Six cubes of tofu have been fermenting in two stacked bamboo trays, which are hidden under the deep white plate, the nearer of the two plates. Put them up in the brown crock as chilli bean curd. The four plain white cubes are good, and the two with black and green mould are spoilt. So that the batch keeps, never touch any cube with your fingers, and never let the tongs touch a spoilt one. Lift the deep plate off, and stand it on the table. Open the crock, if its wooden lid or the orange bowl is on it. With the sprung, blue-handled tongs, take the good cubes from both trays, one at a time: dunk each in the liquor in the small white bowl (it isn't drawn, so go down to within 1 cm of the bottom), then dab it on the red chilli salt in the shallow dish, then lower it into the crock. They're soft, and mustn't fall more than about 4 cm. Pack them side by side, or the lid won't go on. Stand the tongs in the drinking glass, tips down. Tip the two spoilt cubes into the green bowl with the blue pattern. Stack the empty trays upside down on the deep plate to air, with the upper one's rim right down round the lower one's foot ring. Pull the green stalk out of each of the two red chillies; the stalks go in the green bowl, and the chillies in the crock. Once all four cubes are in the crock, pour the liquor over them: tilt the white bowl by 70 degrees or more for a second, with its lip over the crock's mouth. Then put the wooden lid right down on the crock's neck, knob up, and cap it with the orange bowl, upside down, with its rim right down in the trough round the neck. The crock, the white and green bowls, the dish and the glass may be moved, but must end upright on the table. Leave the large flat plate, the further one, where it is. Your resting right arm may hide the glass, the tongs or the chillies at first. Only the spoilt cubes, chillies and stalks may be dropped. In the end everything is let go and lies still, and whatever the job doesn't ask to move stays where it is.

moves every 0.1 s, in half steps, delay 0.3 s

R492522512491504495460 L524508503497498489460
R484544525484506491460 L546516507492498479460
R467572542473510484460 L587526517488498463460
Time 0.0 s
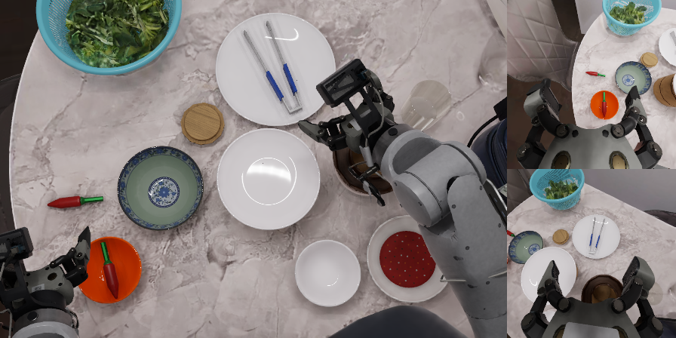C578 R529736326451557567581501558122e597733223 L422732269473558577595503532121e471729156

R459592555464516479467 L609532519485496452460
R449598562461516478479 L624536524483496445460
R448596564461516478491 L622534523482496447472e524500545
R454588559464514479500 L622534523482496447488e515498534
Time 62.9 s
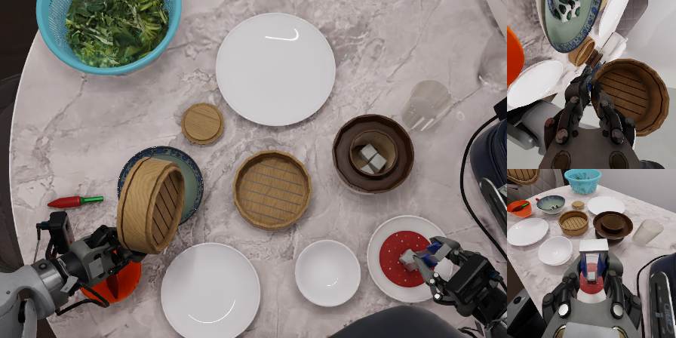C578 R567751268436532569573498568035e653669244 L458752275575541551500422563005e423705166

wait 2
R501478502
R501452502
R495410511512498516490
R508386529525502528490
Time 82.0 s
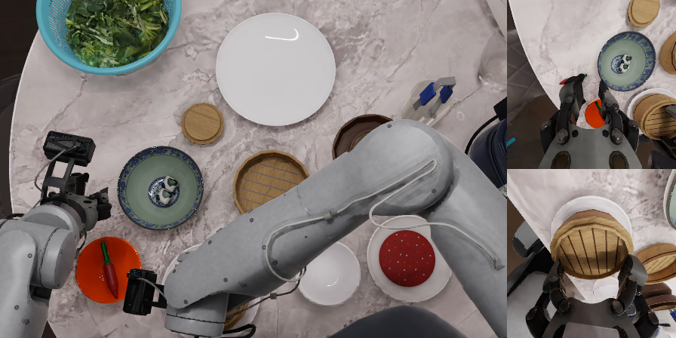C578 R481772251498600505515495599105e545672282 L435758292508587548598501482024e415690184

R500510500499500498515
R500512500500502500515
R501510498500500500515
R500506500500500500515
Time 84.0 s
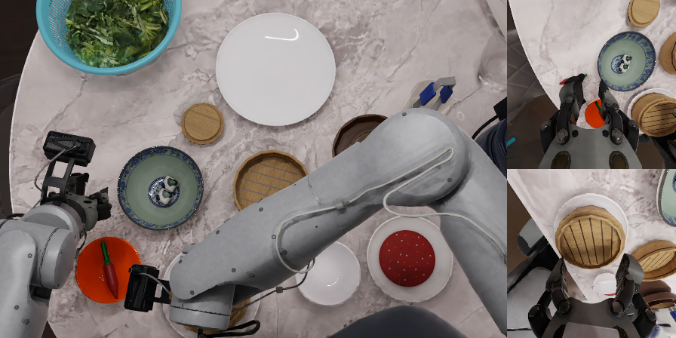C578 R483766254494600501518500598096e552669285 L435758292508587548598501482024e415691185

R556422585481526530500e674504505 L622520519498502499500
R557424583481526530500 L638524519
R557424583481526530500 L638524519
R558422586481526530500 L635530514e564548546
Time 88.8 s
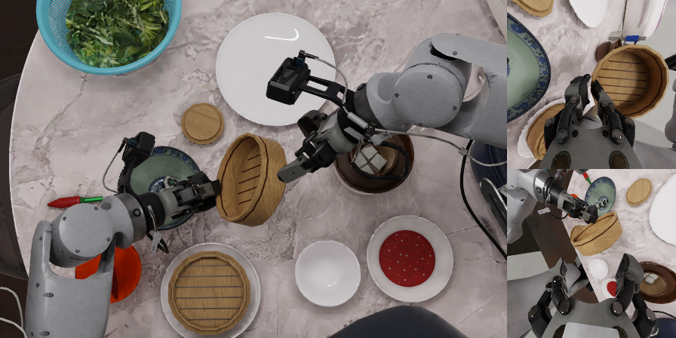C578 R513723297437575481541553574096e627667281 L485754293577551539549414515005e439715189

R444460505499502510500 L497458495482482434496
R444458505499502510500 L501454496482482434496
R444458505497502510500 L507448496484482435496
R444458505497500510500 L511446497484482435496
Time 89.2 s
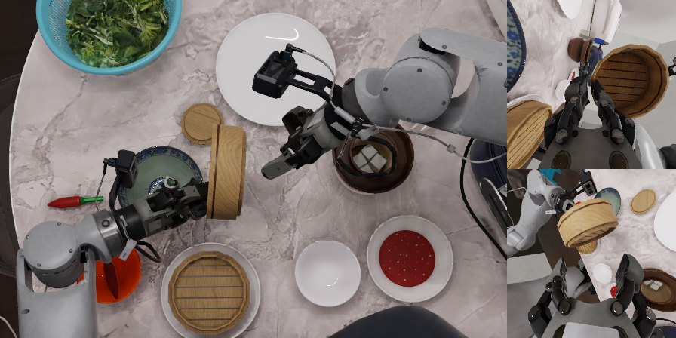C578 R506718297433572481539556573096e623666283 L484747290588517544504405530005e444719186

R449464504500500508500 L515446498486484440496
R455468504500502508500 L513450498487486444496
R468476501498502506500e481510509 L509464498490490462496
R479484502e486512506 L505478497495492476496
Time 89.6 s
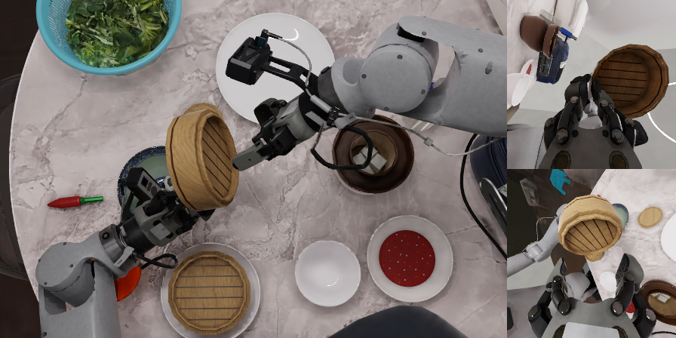C578 R495710298428567480536560571096e617666286 L486736290582483554458418539005e452724182

R490496499 L498488499497496489496
R496500499 Le493500494
L496498501e488498497
hold
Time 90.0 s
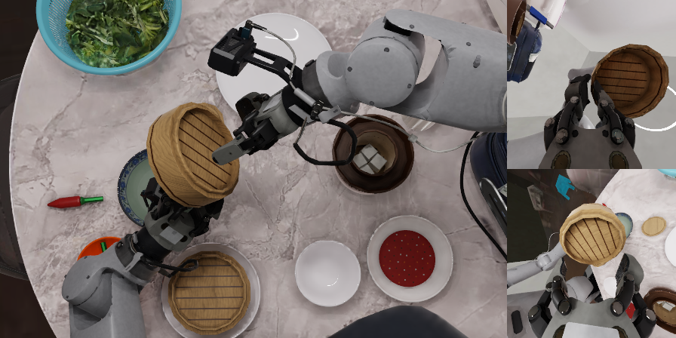C578 R490706299426564480535562570096e613667288 L489730290573468560437434541005e460727178

hold
L498496501
hold
hold
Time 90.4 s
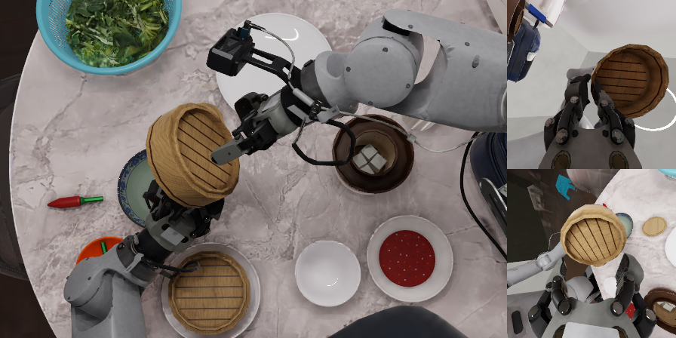C578 R490706299426564480535562570096e613667288 L489730289572467561436435541005e460727177

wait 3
R487510496501500502500
R473520494
R466530488
R462534489
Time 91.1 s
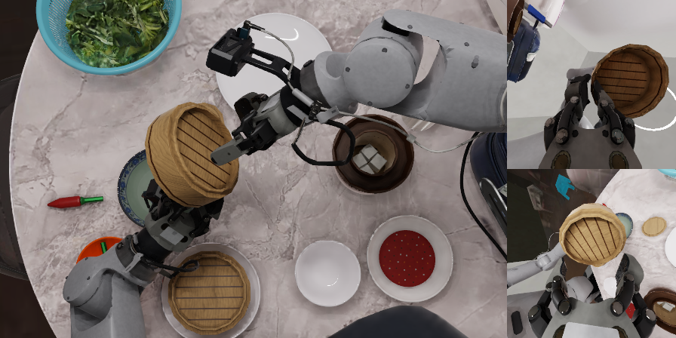C578 R489706299426564481535562570096e612667289 L488729290572467561436435541005e460727177

R471526492
R483516493
R494508498500500500525
R498506499500500500525
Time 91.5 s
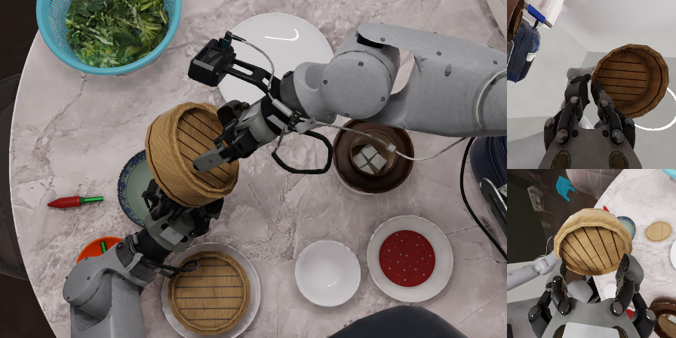C578 R483711297425563481534562571096e608669290 L488729290572467561436435541005e460727177

R500502500500500500518
R499502496498500499515
R499502496498500499515
R499502496500498500515
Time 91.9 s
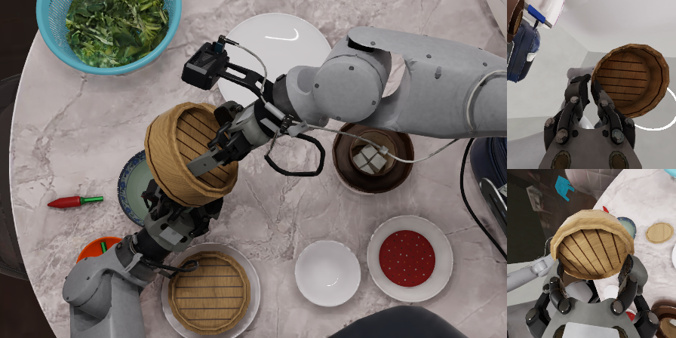C578 R481712297425564481534561571106e606670291 L488729290572467561436435541005e460727177

R499502496500498500515
R499502496500500500515
R499500496500500500515
R499500496500498500515
R501502496498498499515
R501502496498498499515
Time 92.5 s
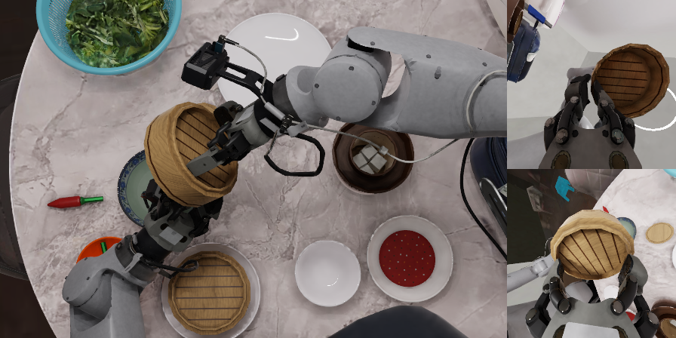C578 R481712297425563481535562571106e606670291 L488729290572467561436435541005e460727177

R501500496500500500515
R501500496500500500515
R501500496500500500515
R499502498500498500515
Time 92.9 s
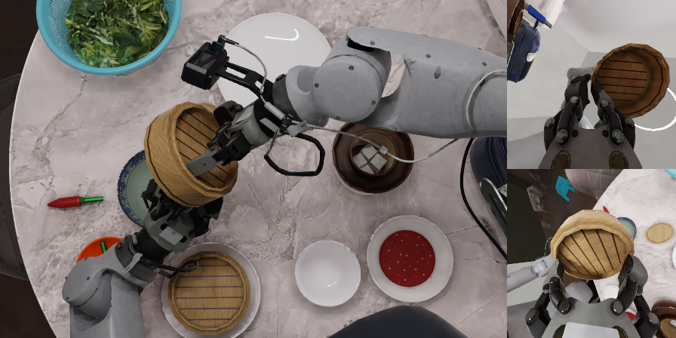C578 R481712297425563481534562571106e606670291 L488729290572467561436435541005e460727177

R499502498498498499515
R499502498498498499515 L500500500500500500520
R501500496500500500515 L500500500500500500520
R500500500500500500515 L500500500500500500516
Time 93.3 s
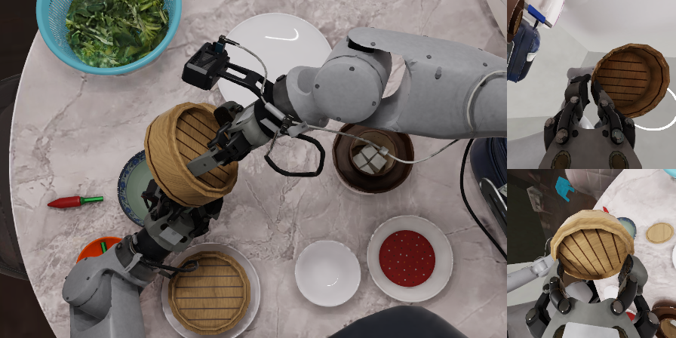C578 R481712297425563481534562571106e607670290 L488729289572467561436435541005e460727177

R501496511502502501515
R502498509502502501515
R499496504500500500515
R499496504500500500515
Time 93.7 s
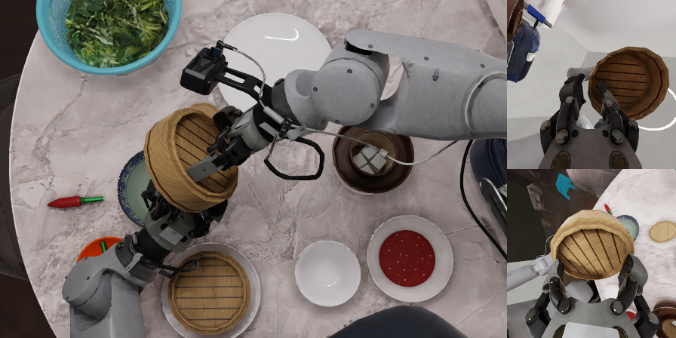C578 R481713296426564480534562571106e606670291 L488729290572467561436434541024e460727177

R499498502500500500515 L483516495
R498498499500500500515 L465532492
R515490498502500499515 L437538496478492525507
R530482498503498497515 L420532502459488546507
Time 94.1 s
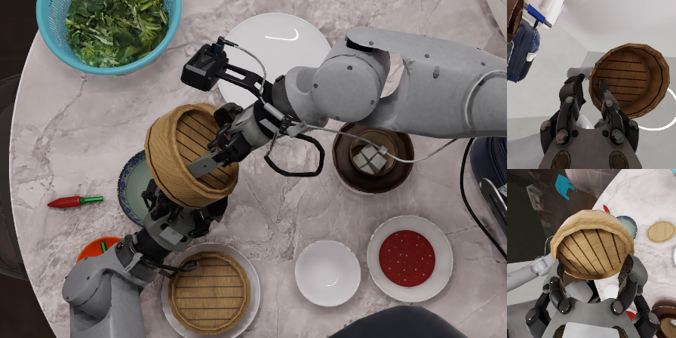C578 R481713297426564480534562571106e606670291 L488729289572467561436435541024e459727176

R532518463513486483515 L411524497455486560505
R521560429522474467515 L417530499450486563500
R515584398524466459515 L416538501450486563500
R511582397526466462515e432498518 L413542504452486563500
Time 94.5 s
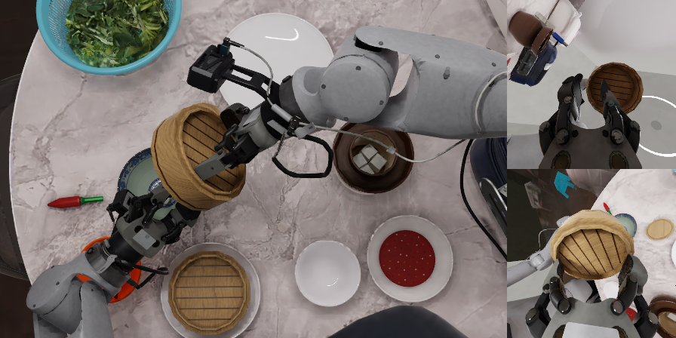C578 R485712296428566481535559573106e607669290 L475737289573495568448432551030e451725172

R511582397526466462515e418502516 L410546507450486565500
R510584393524466459515 L412546508450488565500
R503586397524464459515 L405564497440488570500e351352567
R491584404526464460515 L393574494436486577500e389346601
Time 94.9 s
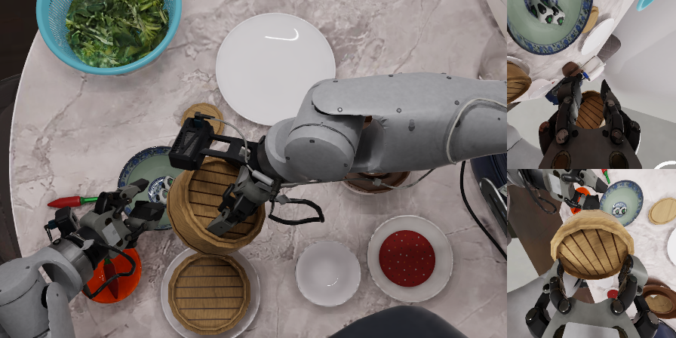C578 R488725281449584482532538587106e600666292 L460746289559546567469436570031e443722170

R468586416526466460515 L389582495435484579500e440366626
R450588421527464458515e309512447 L394586498438486578500e491396645
R456580445521474471515e356522443 L423586507448490564500e536442640
R471572458511484482515 L455584512460492551500
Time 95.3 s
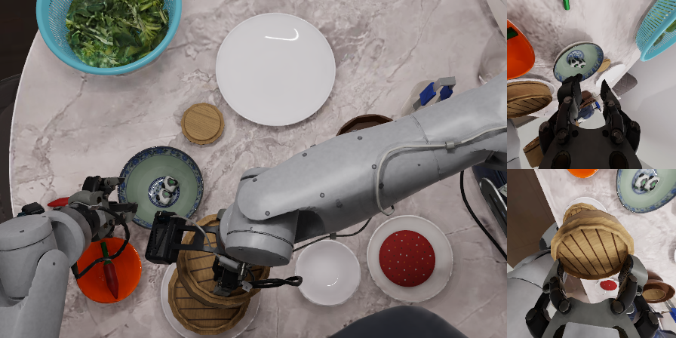C578 R489742262478597490519514597106e577665294 L447755291529582550483453587031e421701180

R492552485505494491515 L476566505472494531500
R500532494501498496515 L491544502482496518500e546492557
R502516501501500498515 L489516503493498510500
R502508501501500498514 L493504502
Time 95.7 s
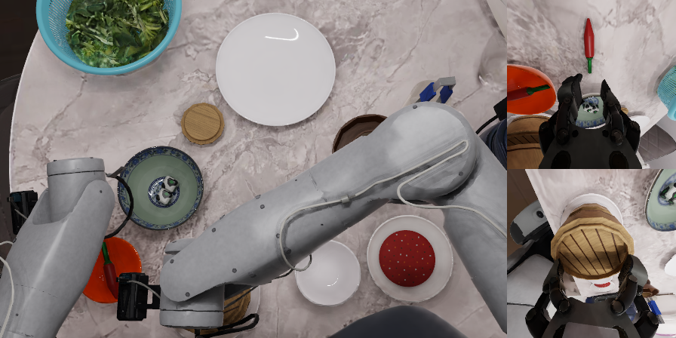C578 R481758251500600502502498600106e549668285 L431775291482597514489484598031e426689207

R502504501500500500515
R504504501500500500514
R504504501500500500514
R502502501500500500515
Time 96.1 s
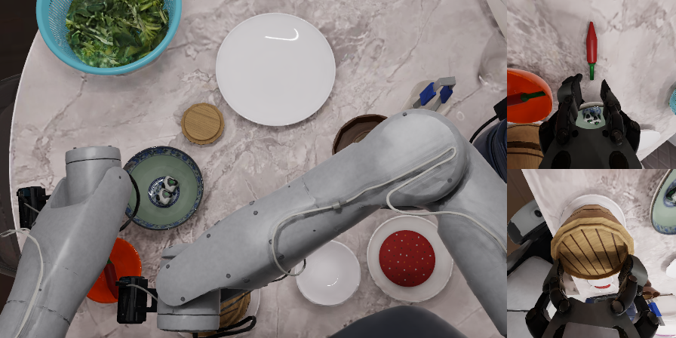C578 R481761251501600502501498600106e547670283 L429778291476597508489489599031e431688214

R500502500500500500514
R500502500500500500514
R500502500500500500515 L496518501
R499502502500500500514 L489536503
R499506502501502498515 L488544499
R499510502499502498515 L488544497e520498518
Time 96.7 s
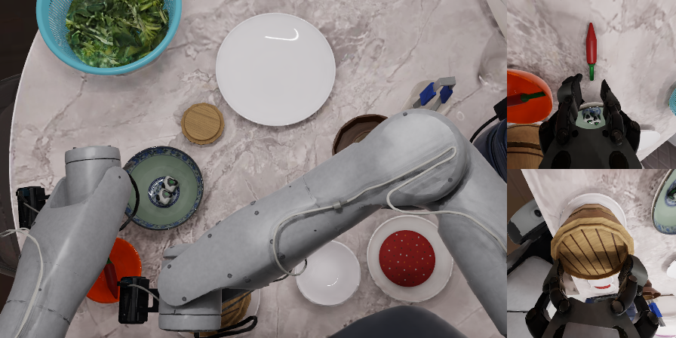C578 R481761251501600502501498600106e547670283 L429779292476597508489489599031e432688214

R501512498498500499515 L494528498499500502469e511488518
R502512499500500500515 L492506498499500504469
R502510499500500500514e494494498 L496498499499500502481
R502506499500500500515e494492498 L498500499500500500494
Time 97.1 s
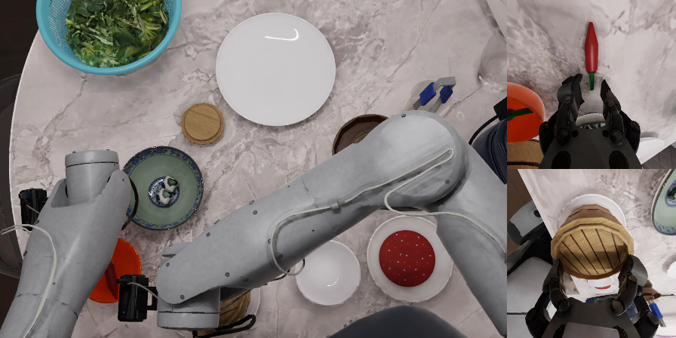C578 R481762251501600502502498600106e547671283 L428786292477597509488488599031e435689216

R500502500501500498489 L500500500500500500494
R500502500501500498489 L498500499500500500494e500488506
R502502501500500500491 Le500488506
hold
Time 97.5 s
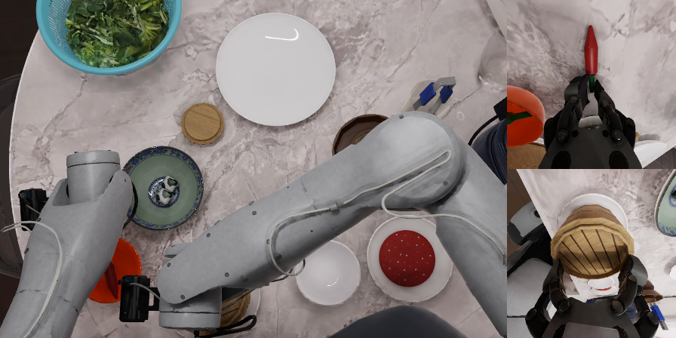C578 R481764251501600502502498600105e547671283 L427787292475597508489489599007e435687218

hold
hold
hold
hold
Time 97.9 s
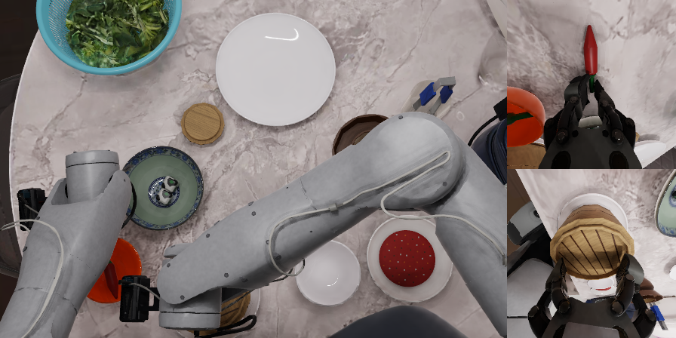C578 R481764251501600502502498600097e546670283 L426786292475596508489489599007e435686218

hold
hold
hold
R500472500 L502476501
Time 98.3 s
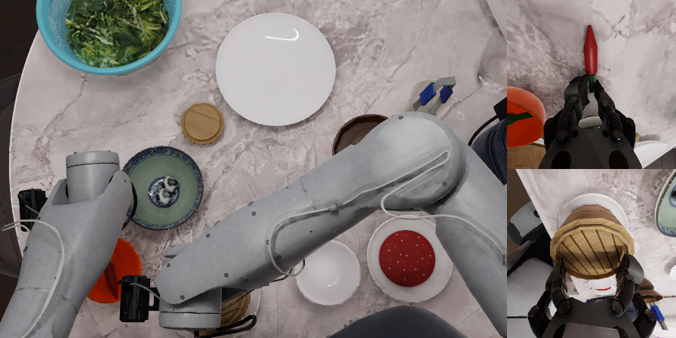C578 R481764251501600502502498600097e546670283 L426787292475596508489489599007e435686218

R500446500 L502454501
R500442529504478509460 L513422504506516500494
R506456558510456517460 L527404506511530499494
R514472581512446522460 L552410507516550496494e439420466
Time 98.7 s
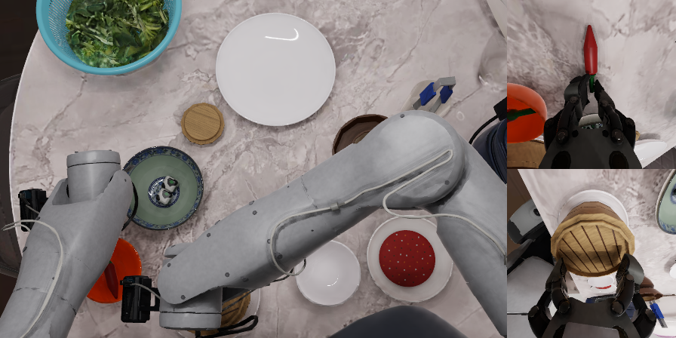C578 R482762251502600502502498600096e548669284 L427784291475597508489489599007e433684217

R519480585512440524477 L567422507522564496494e447418468
R522484590512440522488 L570450495521570500494
R524486590512440522500 L570468495521568500494
R522486590514440525500e600492521 L576486495519568499494
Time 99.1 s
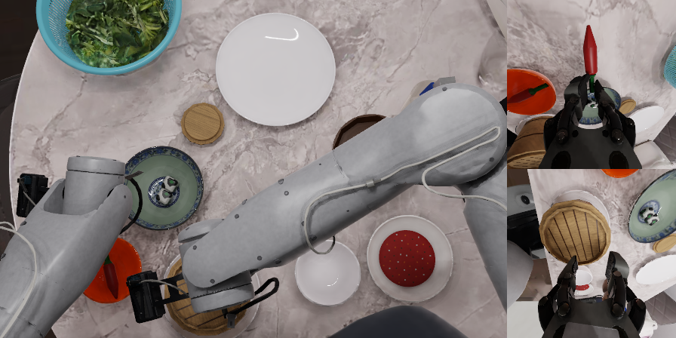C578 R483754259491599505475493597054e555661288 L434769293480596520509482598007e424675213

R524486590512442524500e602502515 L574492497519568499494
R525486586510444524500 L574494495519568499494
R524488588512444522500 L572494496519568499494
R523488592512442522500 L574494497521568500494
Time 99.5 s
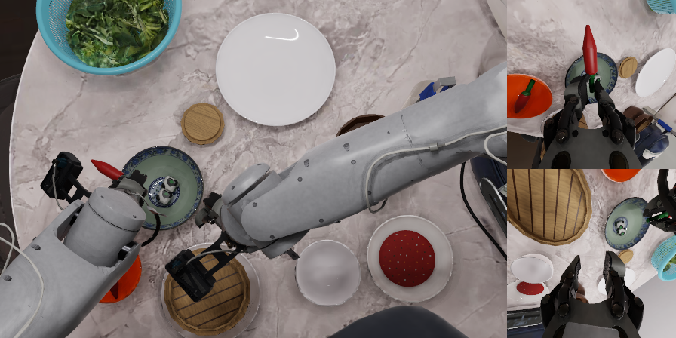C578 R486752275471596505436477573043e573656293 L449762294497591541554467577007e418665207

R523488592512442522500 L574496497521566500494
R524488588511448520500e538510497 L576498495519566499494e507510510
R522490581511452518500e519508499 L573496498519568499494e511518514
R512492560508466515500 L568496501520560497494
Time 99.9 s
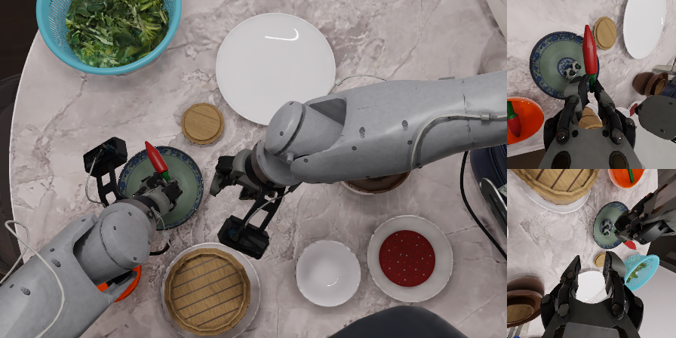C578 R490749293453588492415457531043e590657294 L468760295525582551584456530007e418661208

R511498541504480507500 L562498503517552499494
R503498518503490503500 L540502499511536499494
R498498508 L523504498506522500494
R496496501 L508504500504510501494
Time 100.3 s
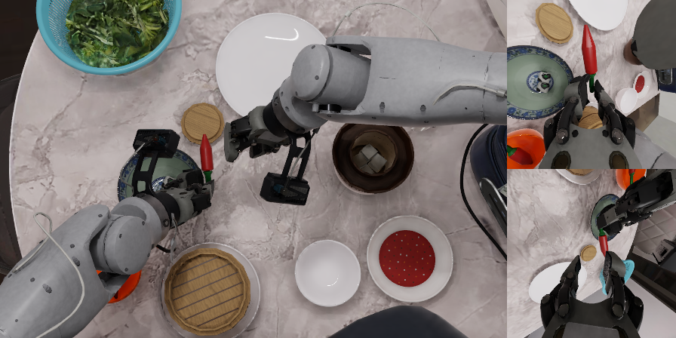C578 R494747305447583483415447503043e594658294 L482758295547575546587453487007e420663211

R498498501 L504504499
R498498501
hold
hold
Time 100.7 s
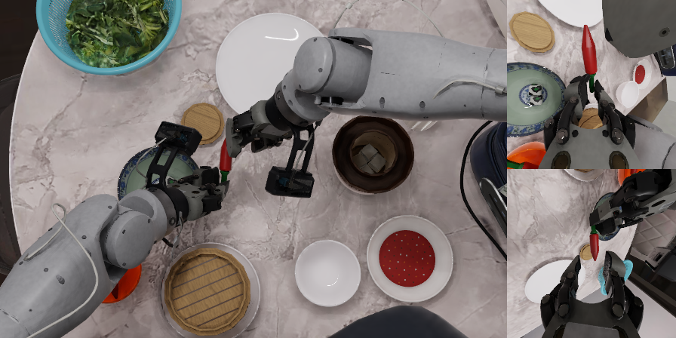C578 R495747307447583481416446499043e593658294 L488758295556573540583454468007e423663214

R484516499496490499500
R467536499493480496500
R469548493495486494500
R476544489
R490526491498500499465
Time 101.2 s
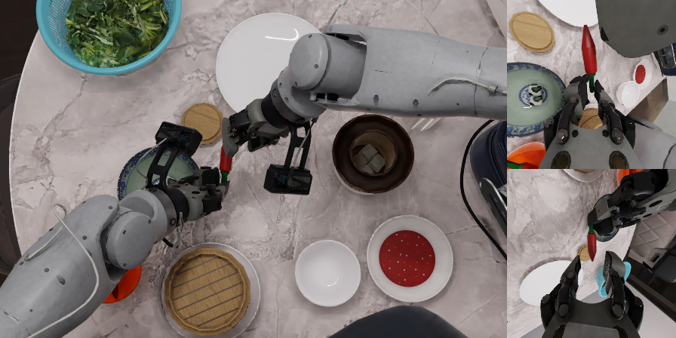C578 R492748307448582478416446495043e590659294 L488758295556573540583455467007e423664214

R497512495498502499465
R500504500500502500477
R501502498500500500489
R501500498500500500489
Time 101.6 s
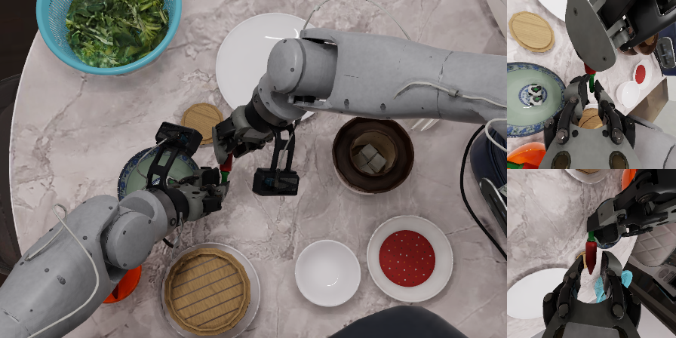C578 R488755306450583475415447493025e582662294 L488759295556573540583455467007e423664214

R501500498500500500489
hold
hold
hold
